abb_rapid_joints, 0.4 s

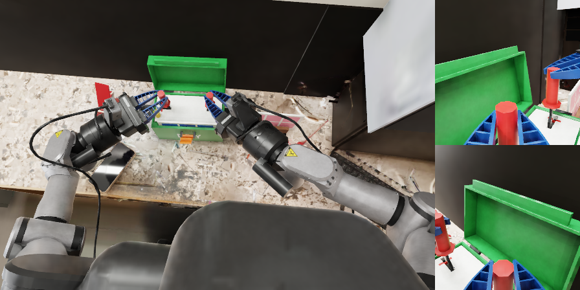R joints -37 -42 64 -104 39 19 -5, 442 62 211, 66 72 -21, 74 -67 -1, 18. L joints -12 33 -3 -59 -38 -68 30, 437 195 199, 59 -80 10, -81 -59 0, 19. Camera 125 17 914, 26 2 -97, 8 -100 0
T_ROB_R: MoveAbsJ [-37.2,-41.7,63.7,-103.7,39.0,18.8,-4.7], vmax, fine, tool0;
T_ROB_R: g_MoveTo 17.6;
T_ROB_L: MoveAbsJ [-12.3,32.8,-3.4,-59.2,-38.0,-67.6,30.3], vmax, fine, tool0;
T_ROB_L: g_MoveTo 18.6;

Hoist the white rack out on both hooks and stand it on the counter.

T_ROB_R: MoveAbsJ [-36.6,-42.5,63.3,-104.5,39.1,18.7,-4.6], vmax, fine, tool0;
T_ROB_R: g_MoveTo 0.0;
T_ROB_L: MoveAbsJ [-12.1,33.4,-3.2,-59.4,-37.9,-67.8,30.0], vmax, fine, tool0;
T_ROB_L: g_MoveTo 0.0;
